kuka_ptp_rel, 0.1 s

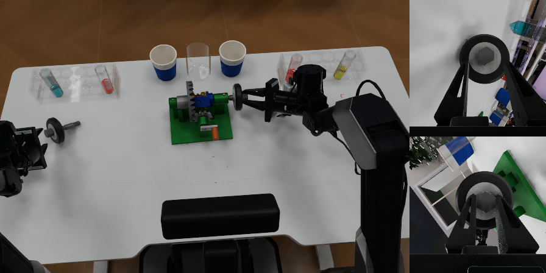R joints 11 129 -66 -37 45 98, 480 -123 74, 46 82 -35, -58 -1 -81, 20. L joints 17 107 -36 -32 -13 -83, 396 419 66, 77 2 -64, 64 5 77, 37. Camera -31 16 819, 47 -2 -88, -7 -100 -1

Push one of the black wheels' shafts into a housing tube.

R: PTP_REL {A1 0.33, A2 0.24, A3 0.69, A4 -1.89, A5 -0.30, A6 -0.44}
R: GRIP(0.0)
L: GRIP(35.8)
